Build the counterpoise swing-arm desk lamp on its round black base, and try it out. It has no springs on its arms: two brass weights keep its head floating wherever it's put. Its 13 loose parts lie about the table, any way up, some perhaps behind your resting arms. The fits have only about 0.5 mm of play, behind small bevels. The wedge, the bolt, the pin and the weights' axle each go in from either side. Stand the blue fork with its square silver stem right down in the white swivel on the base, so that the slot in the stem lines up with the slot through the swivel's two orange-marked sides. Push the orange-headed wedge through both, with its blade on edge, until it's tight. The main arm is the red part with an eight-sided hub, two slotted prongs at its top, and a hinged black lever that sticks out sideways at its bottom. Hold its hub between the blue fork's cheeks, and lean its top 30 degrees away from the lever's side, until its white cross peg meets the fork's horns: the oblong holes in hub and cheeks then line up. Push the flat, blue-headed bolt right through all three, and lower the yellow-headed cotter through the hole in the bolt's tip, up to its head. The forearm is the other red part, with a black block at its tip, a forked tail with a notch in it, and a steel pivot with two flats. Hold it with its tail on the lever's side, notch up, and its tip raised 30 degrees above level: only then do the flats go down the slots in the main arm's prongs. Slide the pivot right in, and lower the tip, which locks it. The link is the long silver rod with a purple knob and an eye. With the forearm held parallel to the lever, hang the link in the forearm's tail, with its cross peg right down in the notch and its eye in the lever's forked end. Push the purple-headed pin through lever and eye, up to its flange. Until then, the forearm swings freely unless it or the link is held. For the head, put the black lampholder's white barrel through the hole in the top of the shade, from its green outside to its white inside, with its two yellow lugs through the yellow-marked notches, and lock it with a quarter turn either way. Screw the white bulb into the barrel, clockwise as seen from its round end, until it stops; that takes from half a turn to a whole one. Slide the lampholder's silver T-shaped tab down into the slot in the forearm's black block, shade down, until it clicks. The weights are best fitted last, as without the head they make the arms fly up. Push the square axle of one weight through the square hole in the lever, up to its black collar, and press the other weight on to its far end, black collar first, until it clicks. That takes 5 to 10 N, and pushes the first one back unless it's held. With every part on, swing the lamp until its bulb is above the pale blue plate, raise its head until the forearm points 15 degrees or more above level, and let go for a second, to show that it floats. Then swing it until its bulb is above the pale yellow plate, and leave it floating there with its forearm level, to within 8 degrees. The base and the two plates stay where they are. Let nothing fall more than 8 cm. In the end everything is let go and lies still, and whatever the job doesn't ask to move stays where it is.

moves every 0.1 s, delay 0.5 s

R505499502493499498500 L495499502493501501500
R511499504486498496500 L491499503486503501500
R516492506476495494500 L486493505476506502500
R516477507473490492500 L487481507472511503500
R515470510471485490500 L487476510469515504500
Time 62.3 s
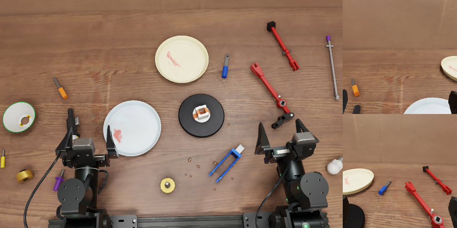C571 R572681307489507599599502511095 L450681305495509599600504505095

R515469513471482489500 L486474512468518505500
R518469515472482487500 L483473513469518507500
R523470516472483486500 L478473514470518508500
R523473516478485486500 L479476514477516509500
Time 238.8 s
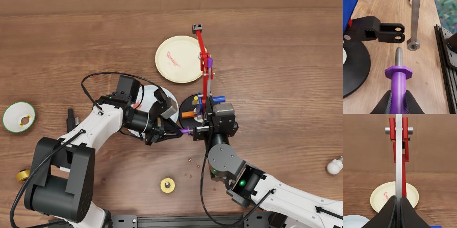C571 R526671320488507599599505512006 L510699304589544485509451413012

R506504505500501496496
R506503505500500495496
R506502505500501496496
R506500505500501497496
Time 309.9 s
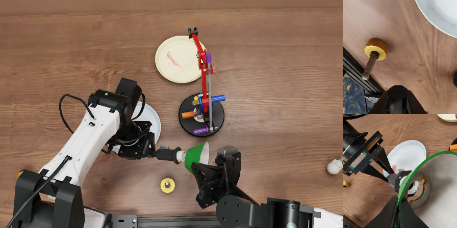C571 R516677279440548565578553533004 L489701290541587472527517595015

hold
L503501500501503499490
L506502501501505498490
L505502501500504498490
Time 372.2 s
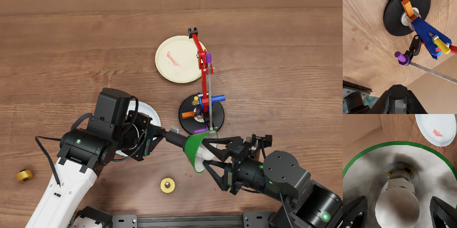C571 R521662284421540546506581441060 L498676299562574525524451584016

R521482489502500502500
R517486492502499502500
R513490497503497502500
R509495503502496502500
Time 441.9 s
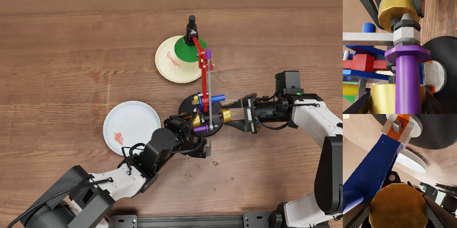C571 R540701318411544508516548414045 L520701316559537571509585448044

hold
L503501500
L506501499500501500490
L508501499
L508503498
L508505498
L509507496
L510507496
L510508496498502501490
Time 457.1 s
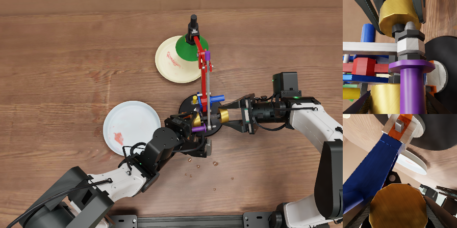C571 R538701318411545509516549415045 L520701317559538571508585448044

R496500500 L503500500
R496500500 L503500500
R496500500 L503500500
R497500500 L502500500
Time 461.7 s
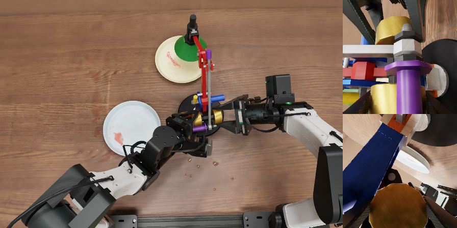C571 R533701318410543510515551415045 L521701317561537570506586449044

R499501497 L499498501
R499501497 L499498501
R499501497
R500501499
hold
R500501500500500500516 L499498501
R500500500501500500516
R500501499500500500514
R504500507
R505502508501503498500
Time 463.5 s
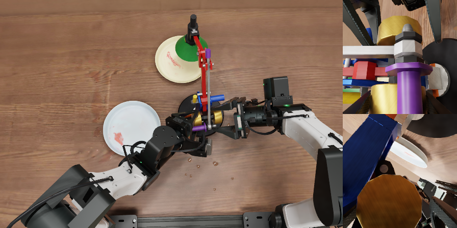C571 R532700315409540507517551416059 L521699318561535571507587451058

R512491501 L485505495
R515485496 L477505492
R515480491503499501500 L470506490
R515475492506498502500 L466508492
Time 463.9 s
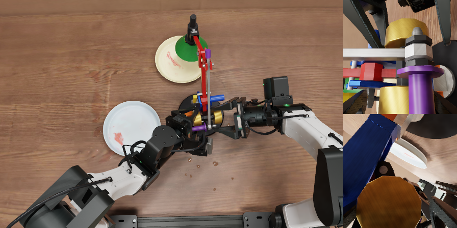C571 R532700315409542507517550415059 L521699318561535571507587451059

R514474493508497502500 L466509493499500503500
R507481496508497503500 L475510495499500504500
R501487498508497503500 L483515494498500505500
R497490497505497503500 L491524490495502506500
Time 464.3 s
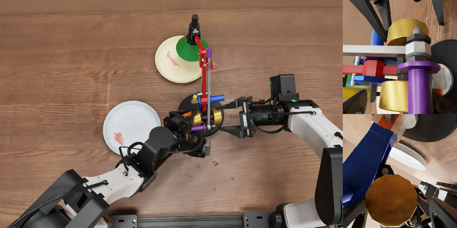C571 R538699315411545508515545412059 L518698316563534570508586450059

R497491497504498504500 L490527490494502506500
R497491498503498504500 L490526491494501506500
R497492496502499504500 L490526491494501506500
R497492497502499504500 L493520493496501505500
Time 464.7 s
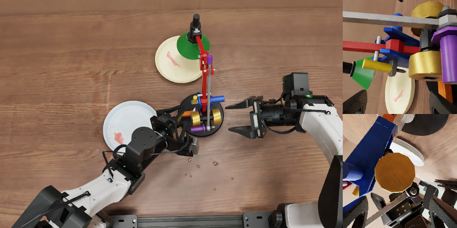C571 R542695314411546509516547413059 L512694317562530573512588454059

R498494497501500503500 L496513496498501503500
R499498497 L498509498
R499501497 L499506499
R500503498
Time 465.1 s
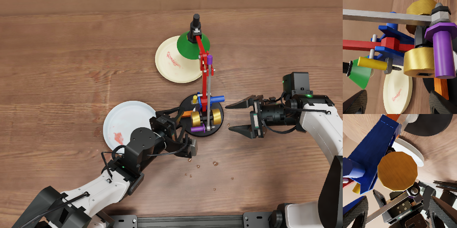C571 R542694314411545509517550415059 L511697315562533571509587452059

R500503498
R500503498
R500504498
R500503498
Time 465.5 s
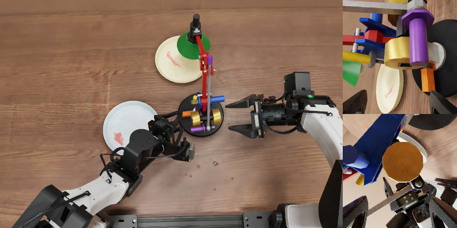C571 R541692314410542509516552416059 L510700314561536570506586450059

hold
hold
hold
hold
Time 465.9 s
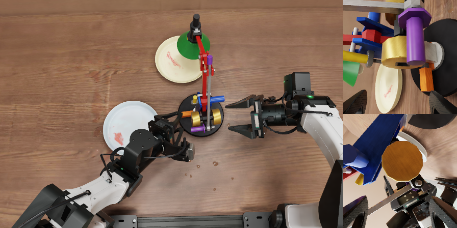C571 R541692314410542509516552416059 L509700314561536570506586450059

R507496498501498498500 L494496503500502499500
R513491497503497496500 L489493506500504498500
R522488501514491488500 L493483517501510495500
R529487509526485480500 L503471525504517492500
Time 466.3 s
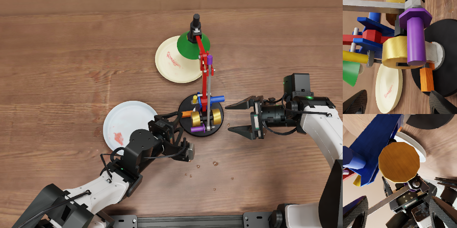C571 R541692313410542509516551416059 L509700314561536570506587450059

R536490510534478473500 L512461532506522489500
R542494509537474467500 L516460532506525489500
R548495507539470463500 L516463527504526489500
R552494506540469460500 L515464526504525489500
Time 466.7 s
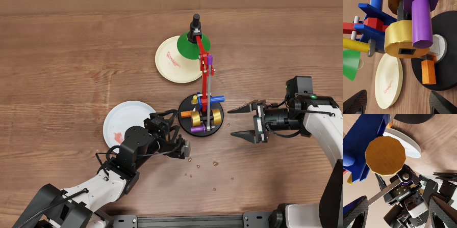C571 R543691310410544506516545412059 L505701317561537570507585449059

R556492506541467457500 L514463526505525489473
R557490505539467456500 L512464526504524489473
R558489504537468456500 L511463528504525489488
R559488504535468455500 L510461529504526488500
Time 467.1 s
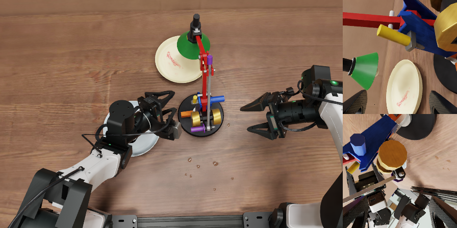C571 R553687311421561505541559430059 L505693329574529561508586450059

R558487504534469455500 L509460531503526488500
R556490501530470456500 L508461531501527488500
R547496496522474462500 L515469521500521490500
R538499496516477468500 L522478511498516493500
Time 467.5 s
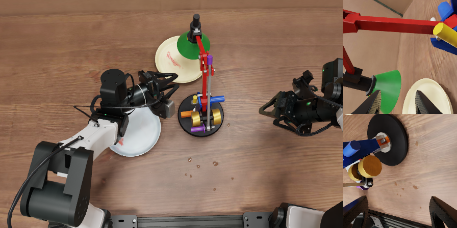C571 R568684312447583516578555471059 L507683340587518545507587452033

R523503496507484478500 L519488501495511497500
R513504497502489486500 L514491500496506498500
R507505499499494492500 L512493497497505499500
R506504499499497495500 L511494498498503499500
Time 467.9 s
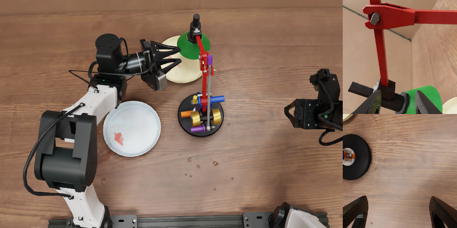C571 R586677313480587544598516514059 L510672355597503522507590458033

R505504499498498496500 L510494499499503499500
R505504499498499497500 L510495500499503499500
R504503500 L508495500
R503503500 L504497500
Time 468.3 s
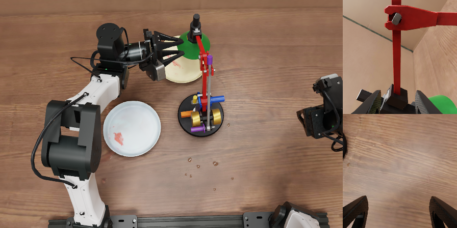C571 R590677313487586549596499527059 L511670356599501516507589455033

R501502500 L501498500
R501502501
hold
hold
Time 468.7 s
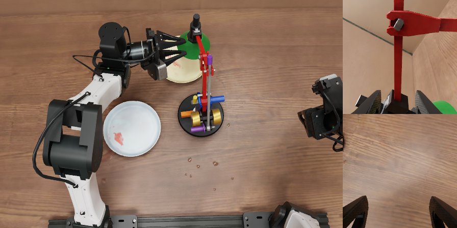C571 R591677312489587549596496529059 L514669356599500514506588453033

hold
hold
hold
hold
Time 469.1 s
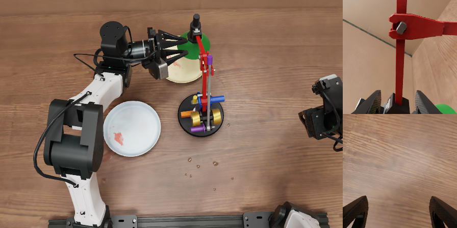C571 R592678312489587548596496529059 L514669356599500514506588453033

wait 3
L509500501
L519499501
L525500502
L525500504
L518501507499497501500
L513502508499496501500
L507501508500496501500
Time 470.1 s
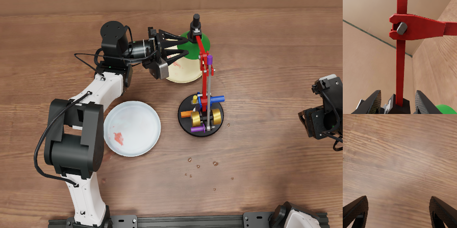C571 R592678312489587547596496529059 L516668355599500512506588454033

L503502507500496500500
L500502506500496500500
L499502505500497501500
L499502504
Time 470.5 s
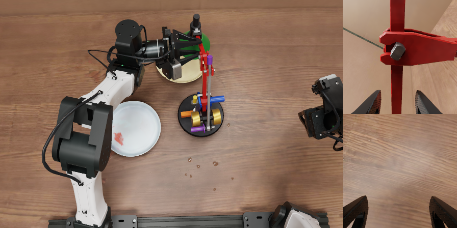C571 R592678312489587547596496529059 L524668355600500509504588453033

L499501504
L499500503
L499499502
hold
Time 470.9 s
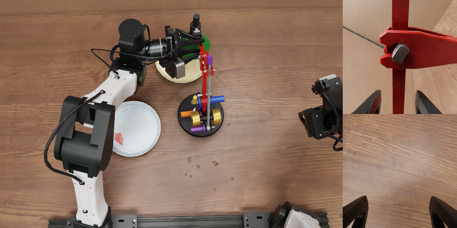C571 R592678312489587547596496529059 L525668356599500510505588453033

hold
hold
hold
hold
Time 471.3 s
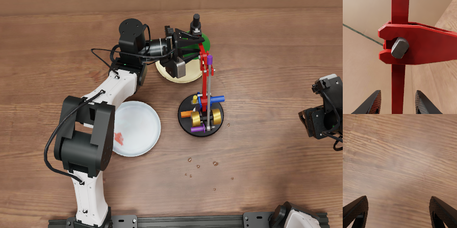C571 R592678313489587548596496529059 L525669356599501512505588453033

L500498500
L500498500
hold
hold
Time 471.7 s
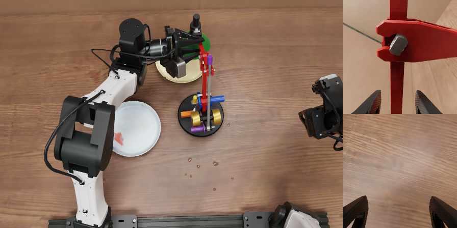C571 R592678313489587548596496529059 L525669357599501513505588453033

L500499499501500499467
L500499499501500499467
L500500499500500500490
L500501500499500500492
L500501500499500500492
L500501500499500500492
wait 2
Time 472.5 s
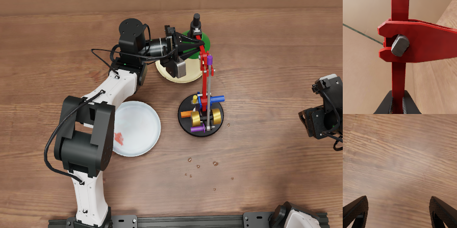C571 R592678313489587548596496529059 L525668357599501513505589454009

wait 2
L491498499503493500492
L483496499506486501492
L477495496509479502492
L475493494512476503492
L475493493514474505492
L476493493514473506492
L476493492515473508492
L476492491515472509492
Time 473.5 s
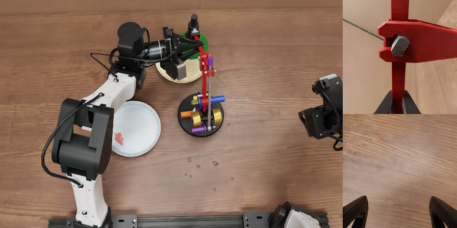C571 R592678313489587548596496529059 L523668356598500519508589456009

L477491489515472510492
L478491487515472510492
L479491486514472511492
L479492486513472512492
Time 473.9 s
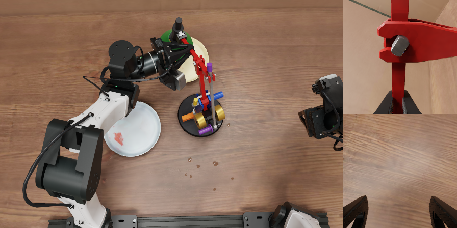C571 R592678313489587548596496529059 L516666353590501543515594468009

L480492485512471514492
L480492484511471514492
L480492483510470515492
L480494483509470515492
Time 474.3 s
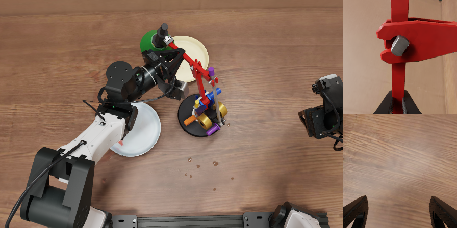C571 R592678313489587548596496529059 L510663348573501568513598485009

L481494482508469516492
L481494482506469516492
L481495481505468517492
L481495481504468517492
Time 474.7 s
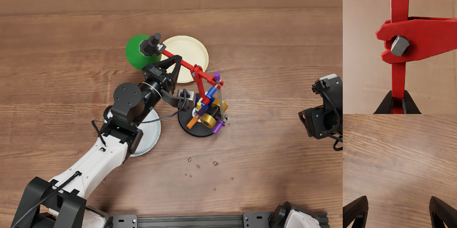C571 R592678313489587548596496529059 L508660342557500582506600496009

L483495481502468517492
L486494481501468518492
L489494483500470518492
L492494484499471517492
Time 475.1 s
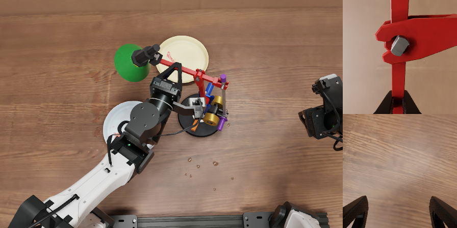C571 R592678313489587548596496529059 L507657336530500595491600503009

L493495487498476515492
L494496489498480513492
L493498493498486509492
L494499496499491507492
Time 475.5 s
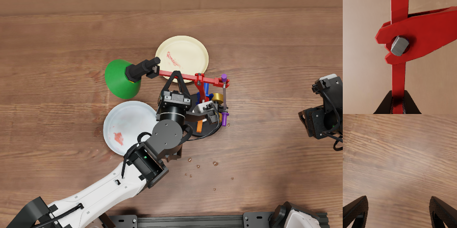C571 R592678313489587548596496529059 L506655329502500600477597501009

L494499498499494505492
L496499499499496504492
L497499499499497504492
L498499499499497504492
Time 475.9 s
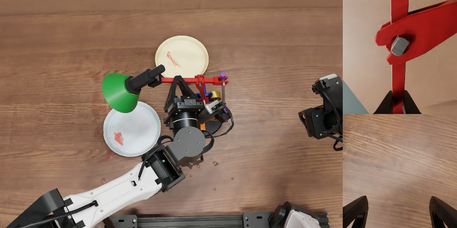C571 R592678313489587548596496529059 L506654326485500599468595495009

L498499500499497503492
hold
hold
hold
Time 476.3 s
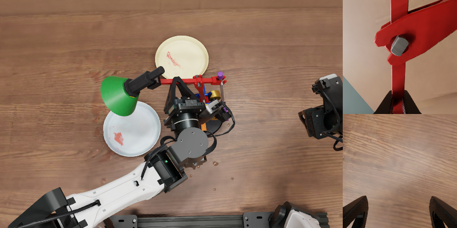C571 R592678313489587548596496529059 L505654326481500598467594494009

hold
hold
hold
hold
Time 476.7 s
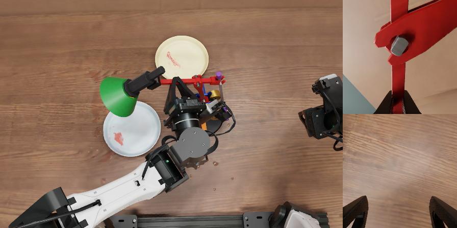C571 R592678313489587548596496529059 L505653326479500598464593492009

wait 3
L500500500500501500524
L501500500501501500524
L501500500501501500517
L502501500
L502502500
L502502500
L502503500
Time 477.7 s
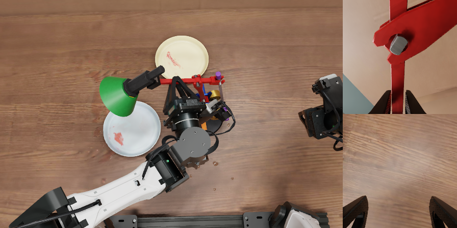C571 R592678313489587548596496529059 L504653326478500598464593492022

L502503500
L503504489
L505504478
L506504469
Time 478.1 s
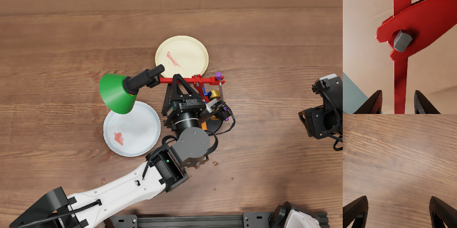C571 R592678313489587548596496529059 L504653326478499597464593492031

L503500465
L496496475500497498500
L492496486500496498500
L490497493500496498500
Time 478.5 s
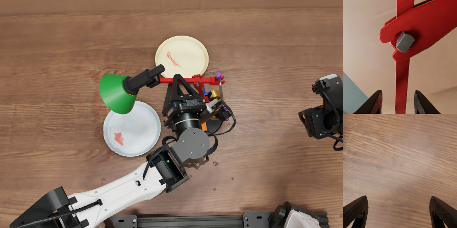C571 R592678313489587548596496529059 L506654324480499598463593493031

L493497495
L494497495
L495497495
L496497496
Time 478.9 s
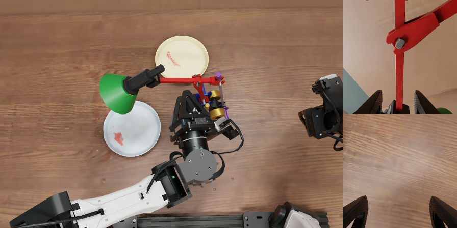C571 R592678313489587548596496529059 L509654316481499598462592494031

L497500498
L499501499
hold
hold
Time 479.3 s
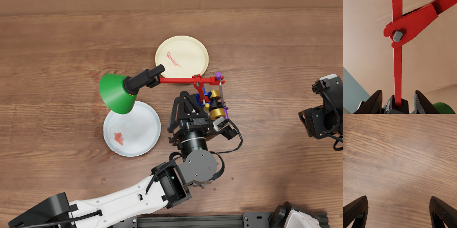C571 R592678313489587548596496529059 L508654315479499598463592493031

hold
hold
hold
hold
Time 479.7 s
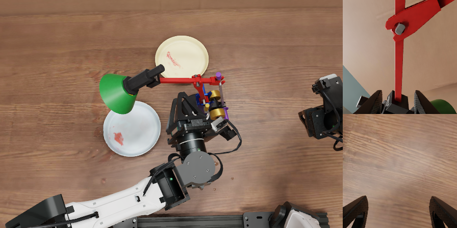C571 R592678313489587548596496529059 L507653315478500598464593493031

hold
hold
hold
hold
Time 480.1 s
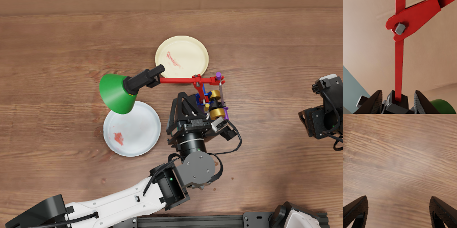C571 R592678313489587548596496529059 L507653315478499598464593493031

hold
hold
hold
R488488501502494502475 L498500493
